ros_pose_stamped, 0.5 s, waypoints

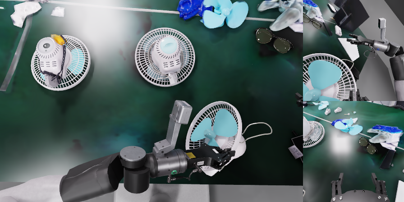R 371 -425 162, 76 30 -57, 38 -93 1, 70. L 202 -182 169, 16 -92 -34, -57 -37 73, 8. Camera 147 -4 851, 27 4 -96, 1 -100 -4
right_pose: {position: {x: 0.3708, y: -0.4253, z: 0.1617}, orientation: {x: -0.869, y: -0.173, z: -0.456, w: 0.083}}
right_gripper: {position: 0.0704}
left_pose: {position: {x: 0.2020, y: -0.1817, z: 0.1695}, orientation: {x: 0.795, y: -0.202, z: 0.235, w: 0.522}}
left_gripper: {position: 0.0075}

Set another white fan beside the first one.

left_pose: {position: {x: 0.2760, y: 0.0071, z: 0.1895}, orientation: {x: 0.866, y: -0.192, z: 0.152, w: 0.436}}
left_gripper: {position: 0.0000}
